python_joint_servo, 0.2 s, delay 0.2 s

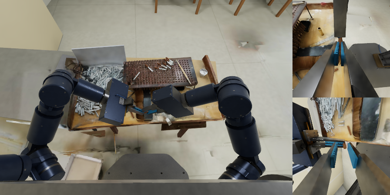R joints 118 -110 57 102 36 -95 -121, 392 -6 111, 6 77 -64, -5 -64 -77, 22. L joints -102 -102 132 -116 -36 95 34, 394 23 96, -5 -76 -65, -100 6 0, 4. Torso joints 529. Base. Head 0 60. Camera 156 1 629, 50 0 -87, 0 -100 0
right.servo_j([2.066, -1.911, 0.996, 1.775, 0.622, -1.662, -2.114])
right.gripper.move(0.022)
left.servo_j([-1.779, -1.776, 2.312, -2.027, -0.622, 1.656, 0.599])
left.gripper.move(0.004)
torso.move(0.529)
base.move(0.000, 0.000, 0.000)
head.move(0.000, 1.048)

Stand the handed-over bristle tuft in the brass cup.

right.servo_j([2.066, -1.895, 0.971, 1.761, 0.627, -1.635, -2.104])
right.gripper.move(0.000)
left.servo_j([-1.779, -1.777, 2.310, -2.028, -0.619, 1.663, 0.598])
left.gripper.move(0.000)
